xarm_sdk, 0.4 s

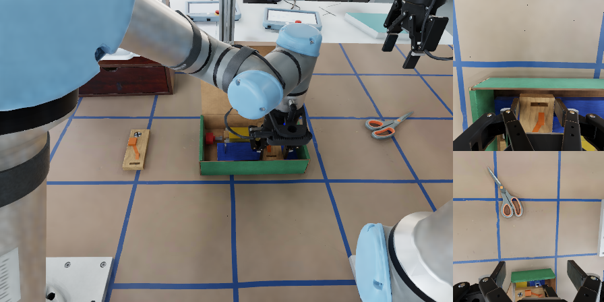R 455 -358 261, -14 0 -99, -99 -2 14, 88. L 371 -109 37, 0 0 -100, -2 100 0, 58. Camera -78 32 577, 65 -3 -76, -2 -100 2
right.set_servo_cartesian([454.7, -357.8, 261.1, 172.1, 0.3, -89.0])
right.set_gripper_position(849)
left.set_servo_cartesian([371.0, -108.7, 36.8, -179.9, 0.0, -178.8])
left.set_gripper_position(563)

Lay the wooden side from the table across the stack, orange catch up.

right.set_servo_cartesian([454.8, -357.9, 261.1, 172.0, 0.3, -89.0])
right.set_gripper_position(850)
left.set_servo_cartesian([370.2, -105.1, 70.6, -180.0, 0.0, -178.8])
left.set_gripper_position(568)
